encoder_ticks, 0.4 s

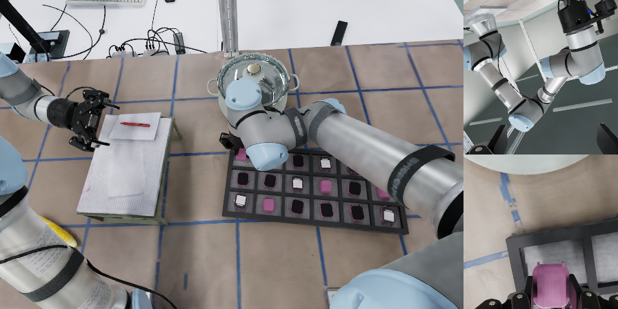R joints 111 -64 101 -129 -90 37, 518 -30 67, 2 2 -100, -28 -96 -2, 38. L joints -63 -128 -76 -166 50 28, 497 280 300, -36 -92 14, 88 -29 37, 88. Camera 178 -25 813, 41 4 -91, -2 -100 -5
3310,1316,3200,579,1027,2473,38,1334,594,1182,155,2612,2370,88

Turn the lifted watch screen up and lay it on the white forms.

3304,1204,3285,417,1197,2448,19,1334,594,1182,155,2612,2370,88
